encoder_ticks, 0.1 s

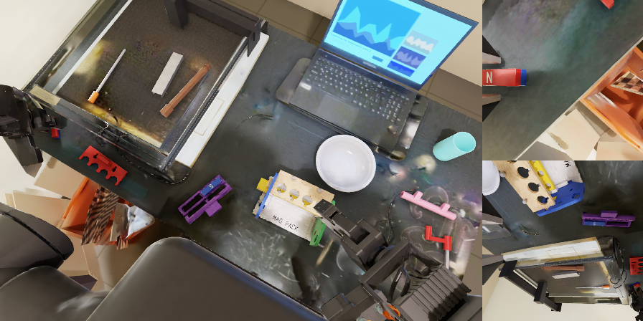R joints -49 -85 73 -145 31 -6 27, 299 -99 314, 34 69 -64, 15 63 76, 33. L joints 23 62 14 -57 -98 -50 -7, 188 715 31, 19 19 -96, -71 71 0, 33. Camera 166 16 899, 24 13 -96, 49 -87 0
1492,1079,2884,397,2404,1984,2359,33,2314,2750,2208,1400,936,1485,1970,33

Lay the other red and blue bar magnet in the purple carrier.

1492,1079,2884,397,2404,1984,2359,34,2300,2748,2196,1411,930,1487,1978,34
